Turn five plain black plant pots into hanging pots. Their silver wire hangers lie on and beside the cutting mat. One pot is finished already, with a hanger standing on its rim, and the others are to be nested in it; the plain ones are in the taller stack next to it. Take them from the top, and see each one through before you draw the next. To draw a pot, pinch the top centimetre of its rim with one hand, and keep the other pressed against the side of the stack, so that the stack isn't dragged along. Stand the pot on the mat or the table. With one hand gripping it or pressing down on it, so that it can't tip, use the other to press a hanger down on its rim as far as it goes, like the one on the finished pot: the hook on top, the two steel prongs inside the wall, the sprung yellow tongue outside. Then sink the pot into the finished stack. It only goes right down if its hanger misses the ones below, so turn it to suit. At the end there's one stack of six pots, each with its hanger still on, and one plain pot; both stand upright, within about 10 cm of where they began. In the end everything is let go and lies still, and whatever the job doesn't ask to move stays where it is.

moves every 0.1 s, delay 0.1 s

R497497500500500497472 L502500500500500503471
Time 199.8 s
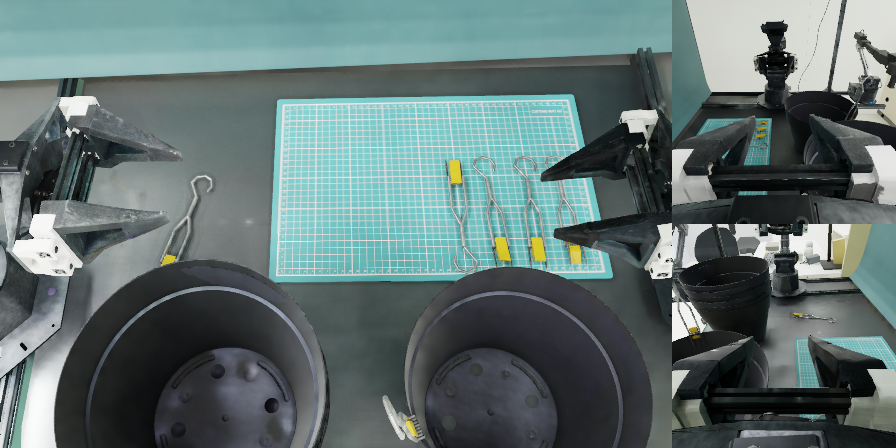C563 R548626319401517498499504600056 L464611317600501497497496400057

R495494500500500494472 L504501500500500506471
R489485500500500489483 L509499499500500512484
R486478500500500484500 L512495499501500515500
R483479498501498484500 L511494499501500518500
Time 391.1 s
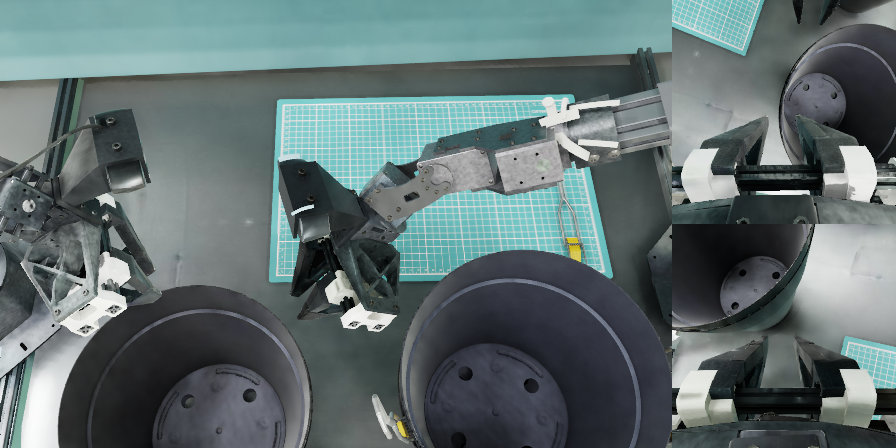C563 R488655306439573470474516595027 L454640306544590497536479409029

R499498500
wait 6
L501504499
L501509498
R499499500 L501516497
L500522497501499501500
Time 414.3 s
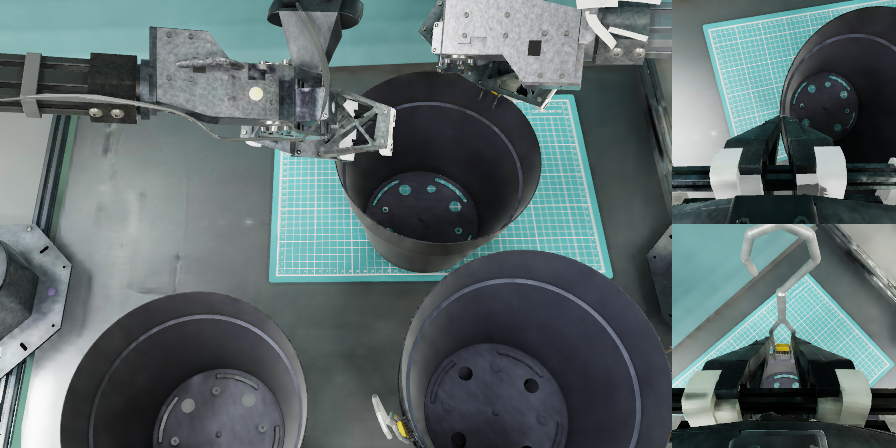C563 R547640373539578549576503435023 L499649353521589541597486481001

R499510497500500496490
R499510498
R499509498
R499508499
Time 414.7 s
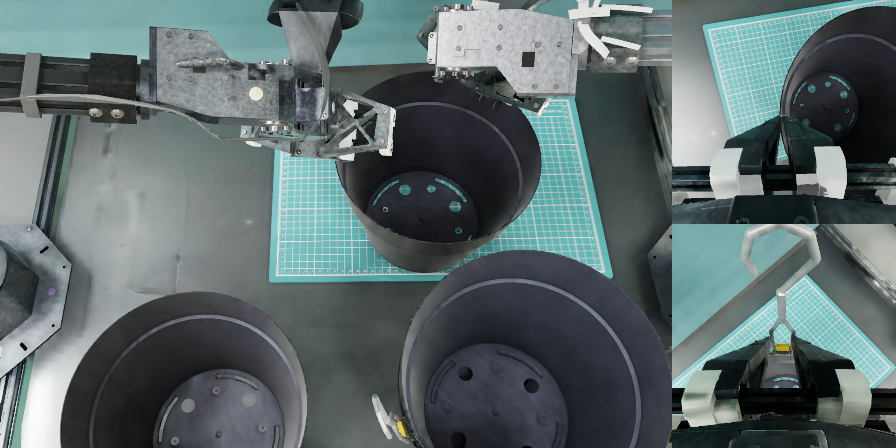C563 R547641372541576551576503435023 L499649353521589541597486481001

R499508499
R499507499
R499507499
R499507499
R500507499
R499507499
R500507499
R500507499
R500507499
R500507499
R500507499
R500506499498500499517
R500505499498500499517
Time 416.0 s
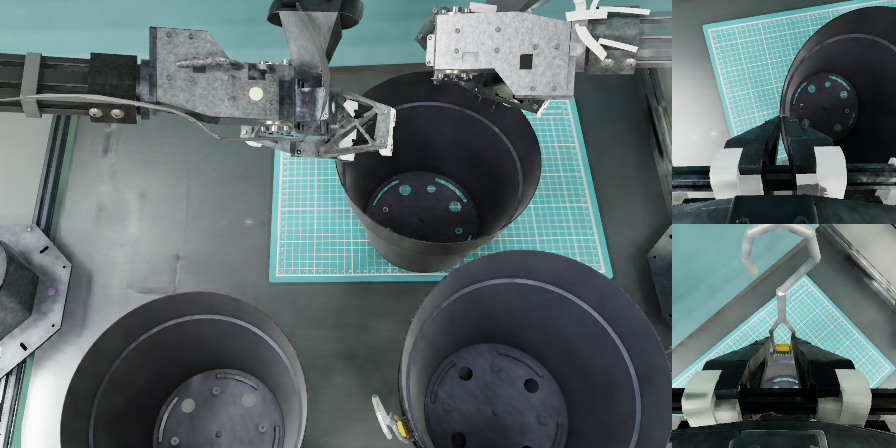C563 R547641372541576551576502435023 L499649353521589541597486481001

R498501497499500499513
R497491497
R494486491499497500500 L500499500500500500528
R490482487499494502500 L499497501500499500528
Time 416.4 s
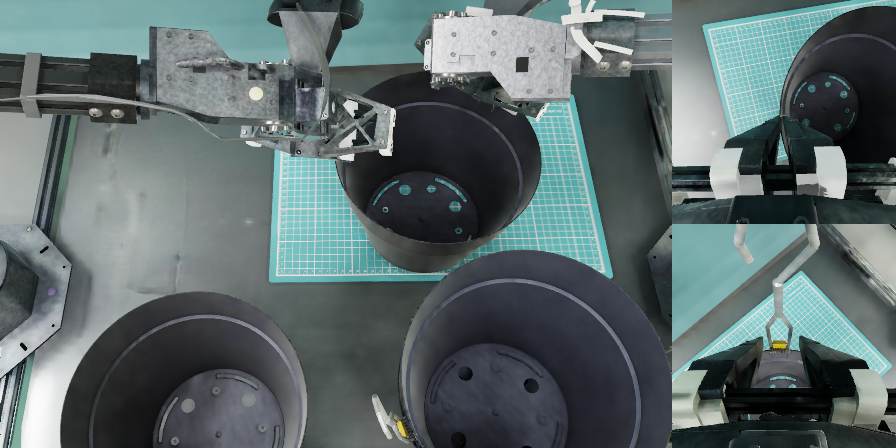C563 R547642371542576549576500435038 L499649353521589541597486481005

R494486484498488505500 L498490501500500500519
R499489484497483507500 L496483501
R504494487496480508500 L493481500
R507499489496480507500 L490479500
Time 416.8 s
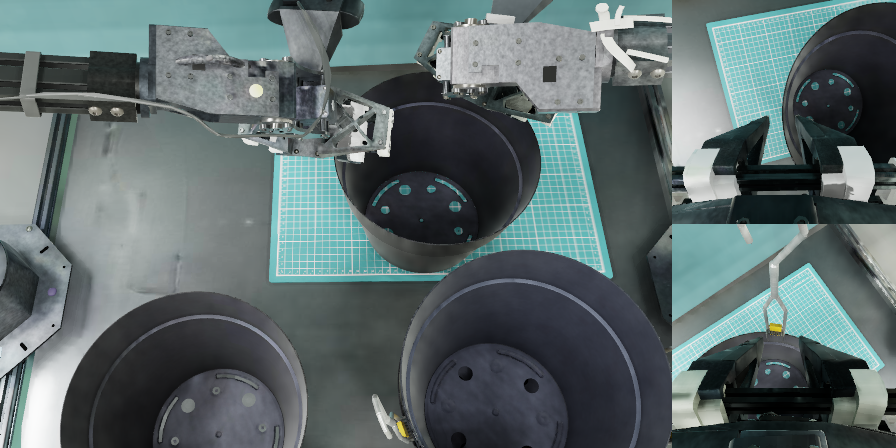C563 R545639366532579552585501447038 L498648352518590540597488481027

R508501491496479507500 L487482499
R509502492496479507500 L484489497
R509502493496479507500 L482493496
R508502493496479506500 L484492495
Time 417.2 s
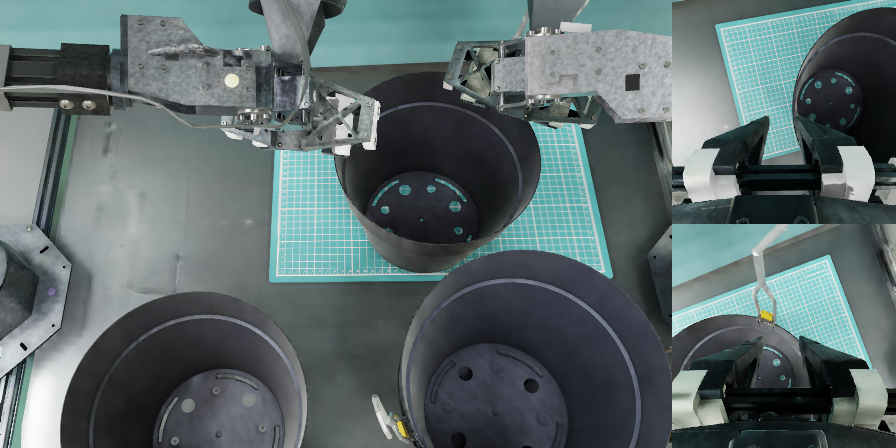C563 R549641362512584553595506470038 L494644352519590540597488481027

R507502495497481506500 L484488495
R506502497497484505500 L483486496
R506501498498487505500 L484484497
R504500500498491503500 L488489498
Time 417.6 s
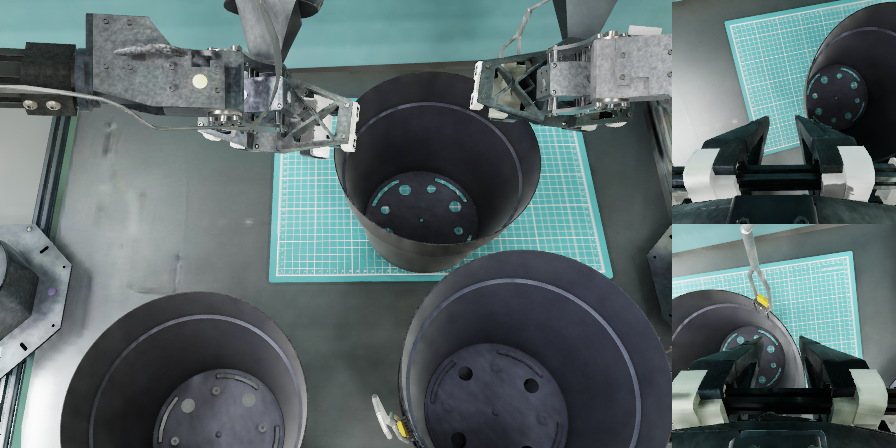C563 R551642359497586551599510490038 L490642350520590540597487480027

R504501499498490503500 L490490498
R504501499498488504500 L491491498
R504501498497487505500 L491491499
R502500500498492503500 L493494499
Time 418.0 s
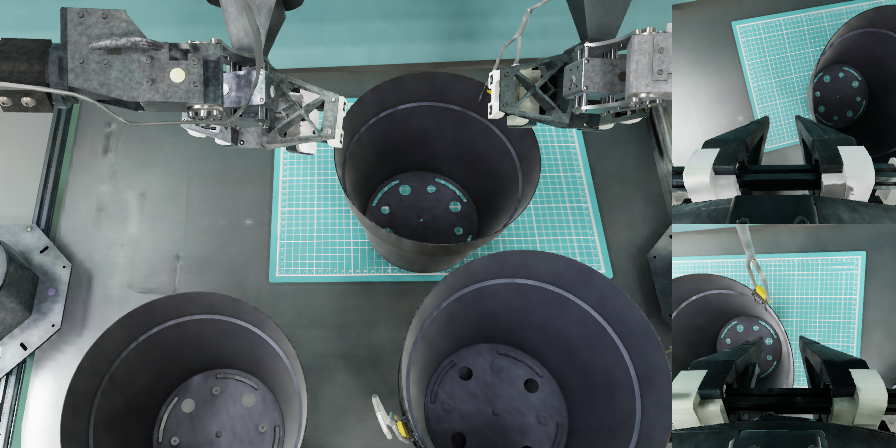C563 R553643358487587547599513503038 L486639349520589540597487481027

R502501500498491503500 L495495499
R503502498498486504500 L497496500
R503501499498490504500 L497497500
R501500500498493503500 L498497500
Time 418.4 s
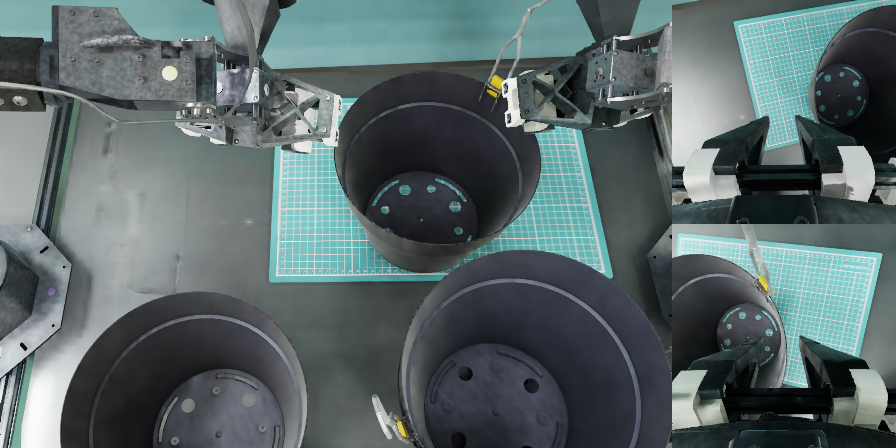C563 R554643357476588541597518518038 L485638349520589540597487481027

R500500499499493502500 L498497500
R499500500499495502500 L498498500
R499499502 L499498501
R499499502
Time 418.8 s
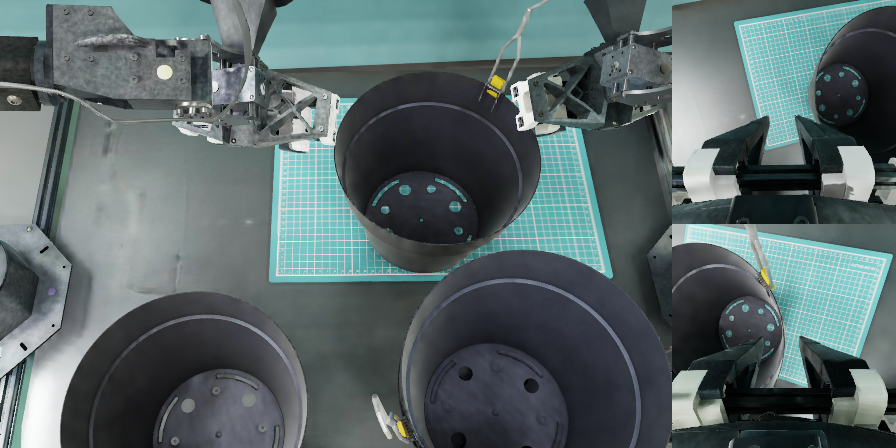C563 R555644356471588537595521524038 L485638349520589540597486481027

R498499502
R499499502
R499499502
R499500502
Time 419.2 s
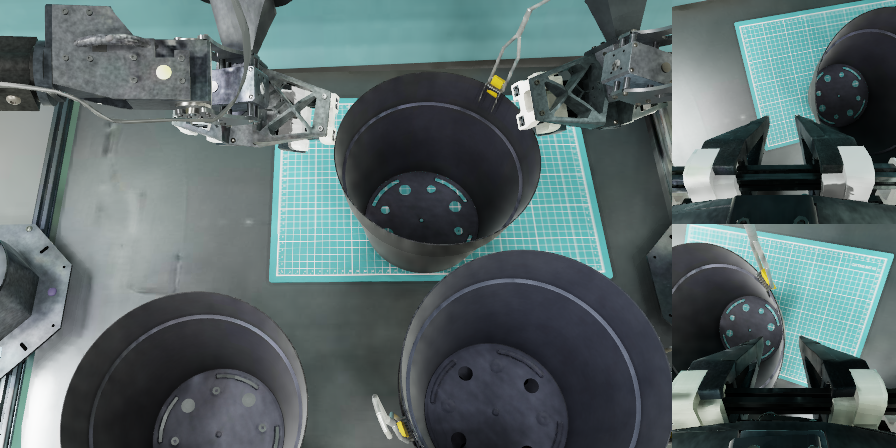C563 R555644356471588537595521524038 L485638349520589540597486481027

hold
hold
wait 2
R498504500
R497509500
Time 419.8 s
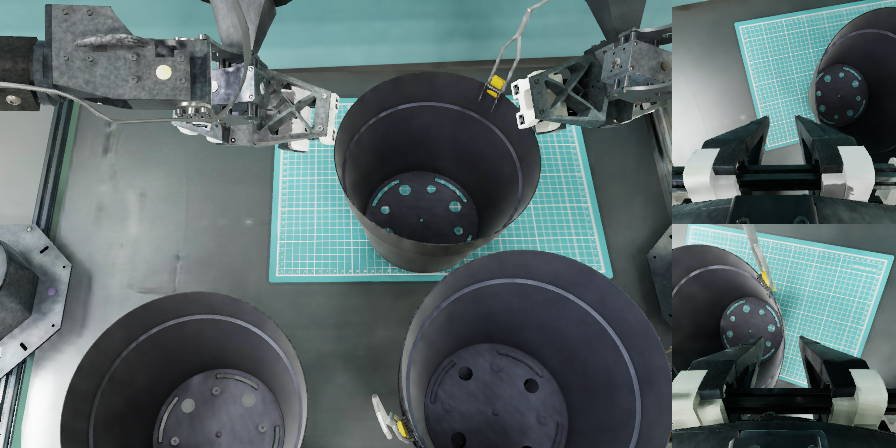C563 R555644357471588537595521525038 L485638349520589540597486481027

R497515499
R498518499
R498514498
R499509498
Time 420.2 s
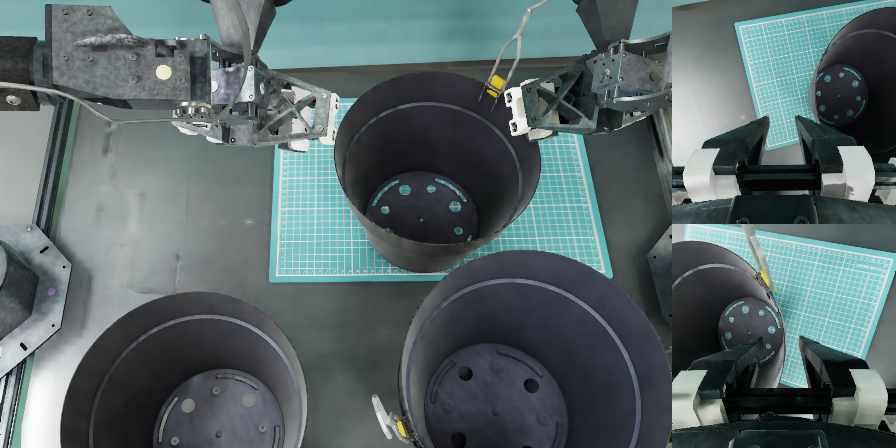C563 R554647357470588537594522525038 L485638349520589540597486481027

R499504498
R500503498
R500503497
R500503497
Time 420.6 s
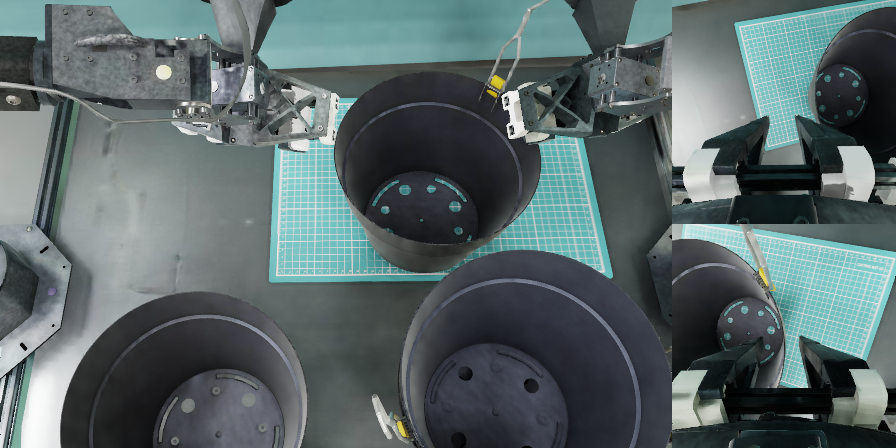C563 R554649357470588537595521525038 L485638349521589540597486481027

R500502498
hold
hold
hold
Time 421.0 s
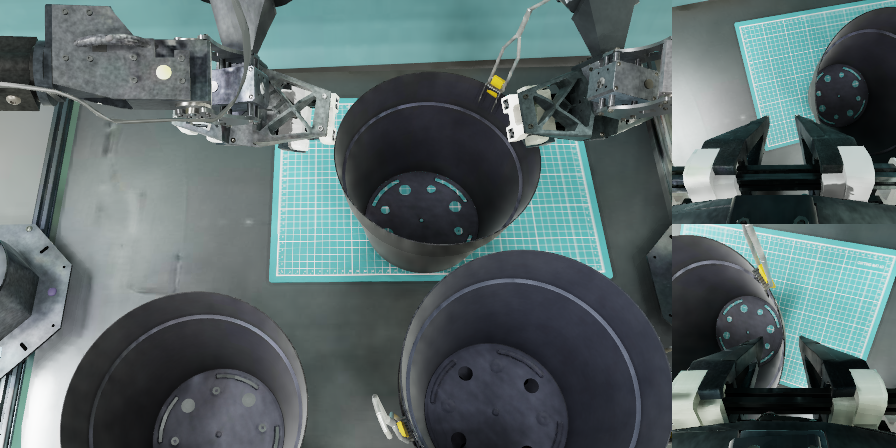C563 R554649357471588537595521525038 L485638349521589540597486481027

R500500500500500499462
R500500500501500499462
R500499500500500500477
hold
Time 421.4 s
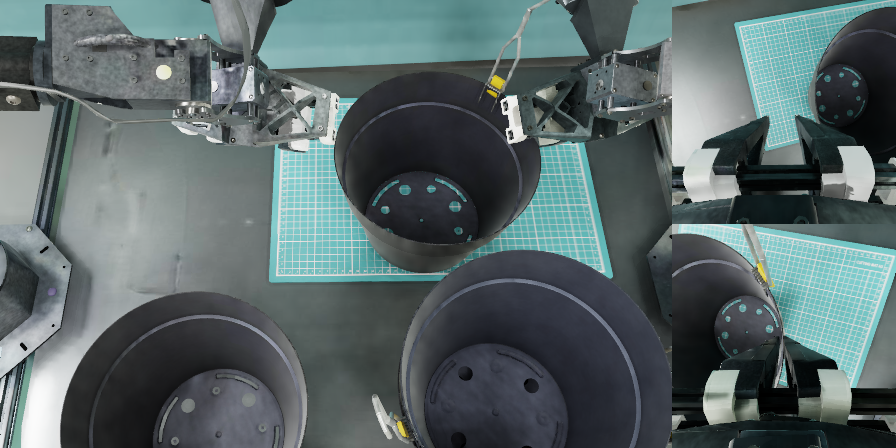C563 R554649356471588537595520525004 L485638349521589540597486481027

hold
hold
hold
R500494500
R500489500
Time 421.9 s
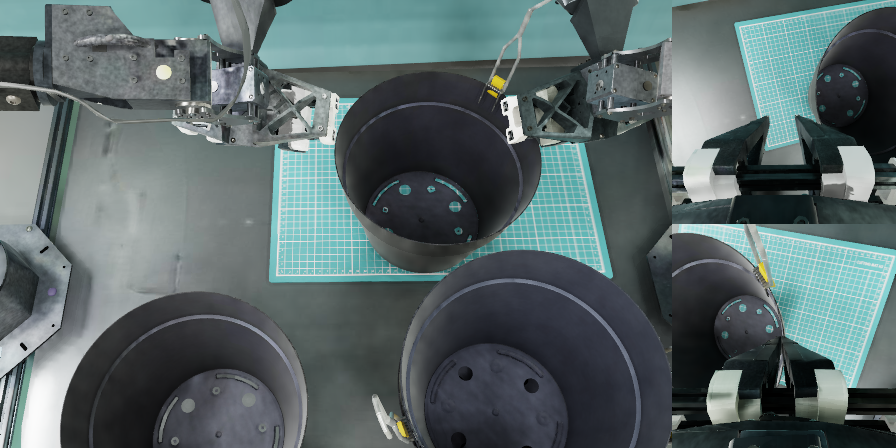C563 R554649356471588537595520525001 L485638349521589540597486481027

R500476501
R500463501
R507449500
R513441499
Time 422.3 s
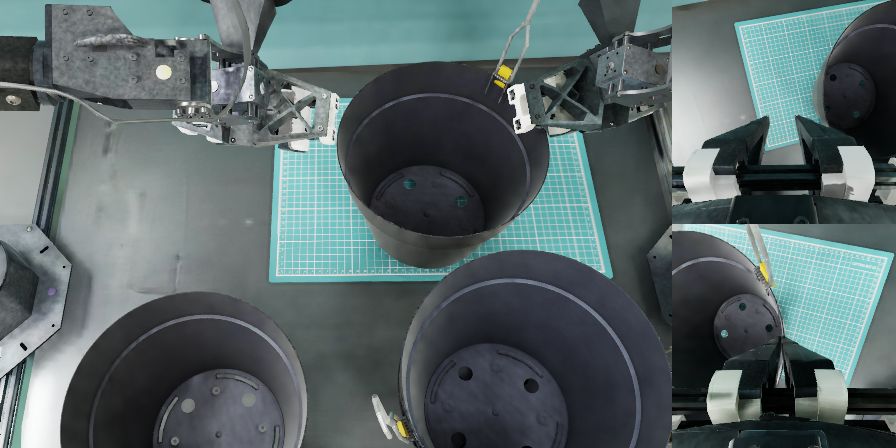C563 R555642356472589536595519525001 L485638349521589540597486481027

R517437497
R519436496
R518437493
R517438491501499501500
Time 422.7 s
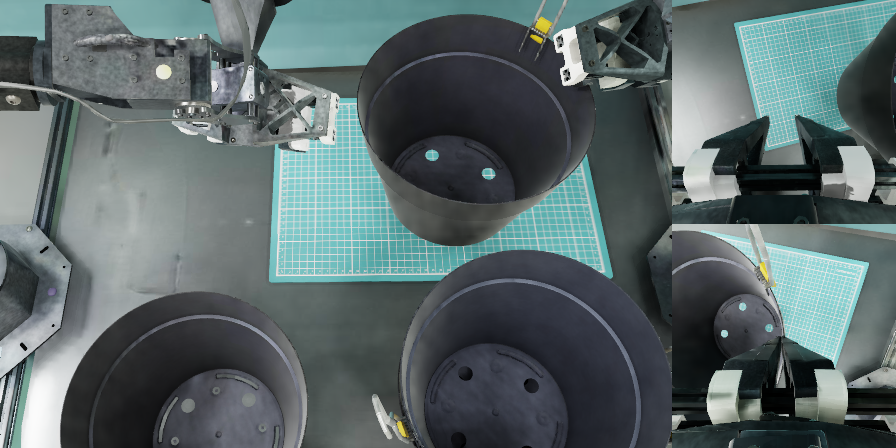C563 R561622354472589537595520525001 L485638349521589540597486481027

R514437486501497501500
R512435482501495502500
R506439477500494502500
R503445475501493501500
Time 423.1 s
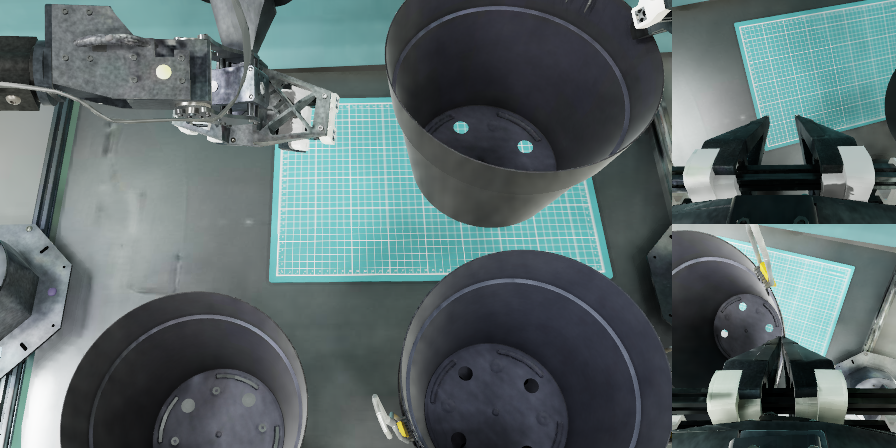C563 R566601349470588536594520528001 L485638349521589540597486481027

R498461479501493500500
R497474483500494500500
R497486492
R498493498
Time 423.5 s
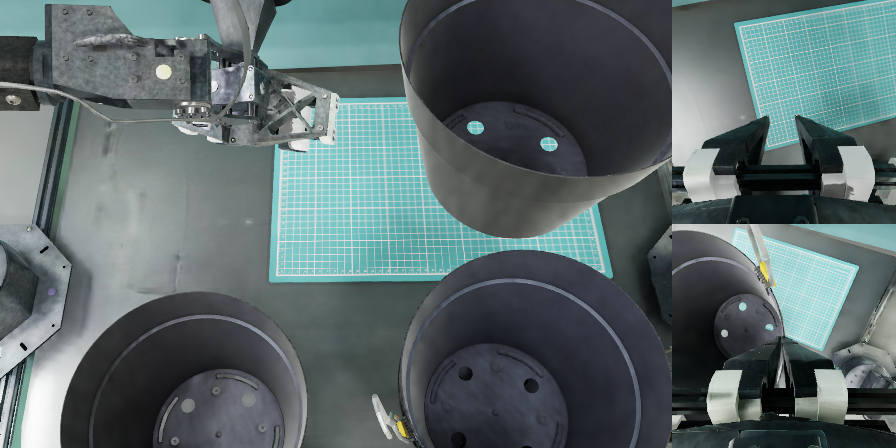C563 R566589342467588533591520535001 L485638349521589540597486481027

R497497500
R497498500
R497498500
R497498500
R498498501
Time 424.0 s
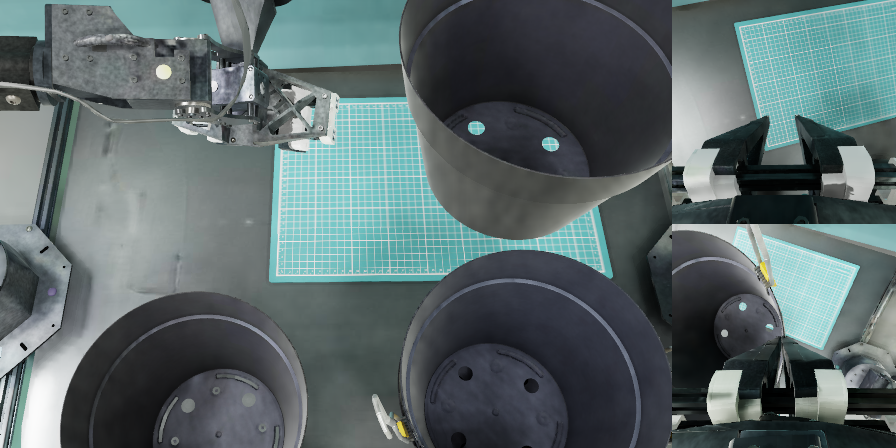C563 R566587342467589533591520536001 L485638349521589540597486481027

hold
hold
hold
hold
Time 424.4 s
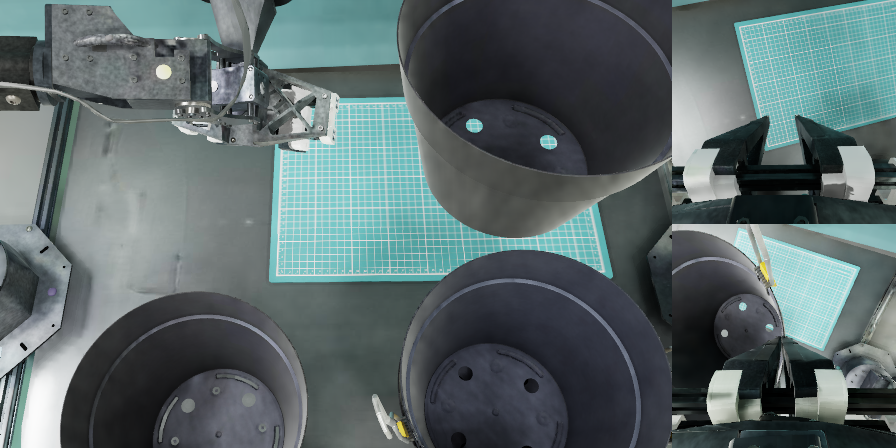C563 R566587342467588533591521536001 L485638349521589540597486481027

R499500495500497500500
R498499489501494500500
R495498479501489500500
R494497471500484500500
R493497465500482500500
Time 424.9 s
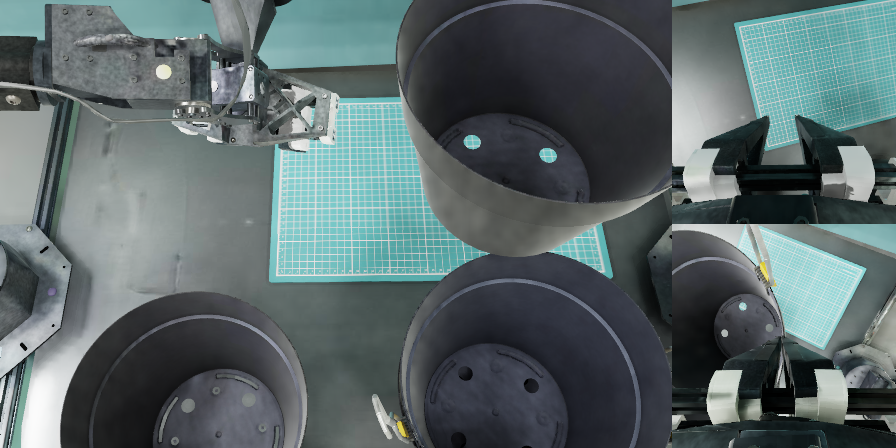C563 R564587337464588531588520544001 L485638349521589540597486481027

R492497462500480500500
R493499463500481500500
R492500465500482500500
R492501465500483500500
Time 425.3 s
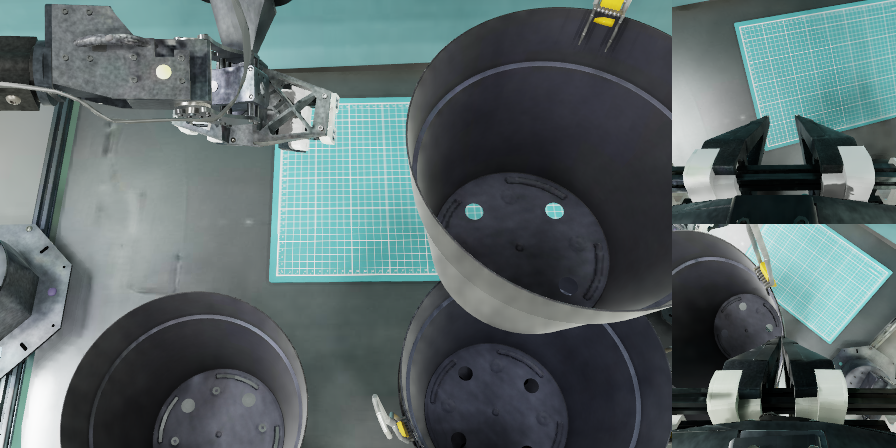C563 R562586324458588522575520562001 L485638349521589540597486481027

R492503464501483500500
R492506464501485500500
R492509466500486500500
R494516475500490499500
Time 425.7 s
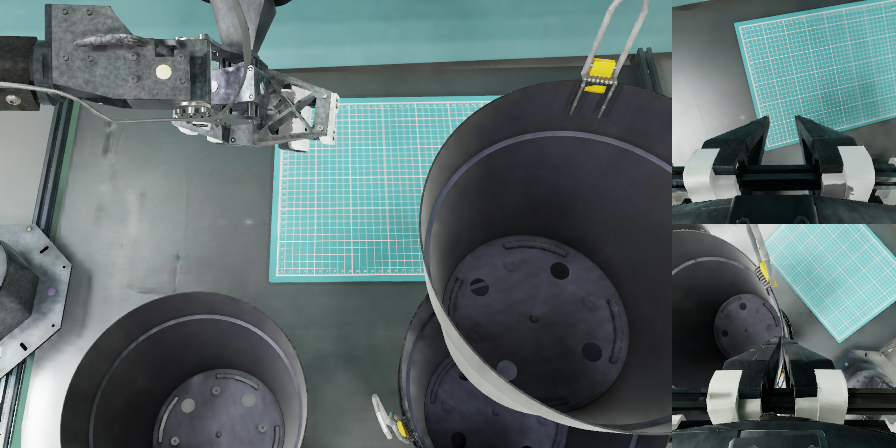C563 R559586312454587514561520576001 L485638349521589540597486481027

R496523483501494498500
R498532491501497498500
R500536496
R502537500
